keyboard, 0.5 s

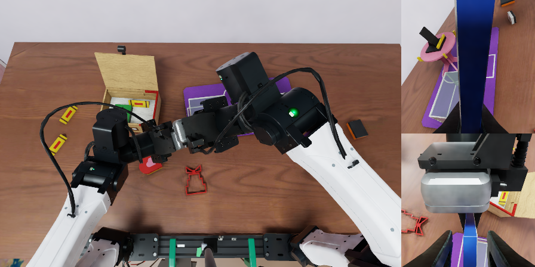R -12 486 188, -67 73 10, -29 -39 88, 28. L -41 564 214, 80 39 45, 29 40 -87, 9. Camera 793, 1 94 35, 100 -1 0

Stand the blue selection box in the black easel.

R> d23 r27 s6 L> a1 f1 w2 x9
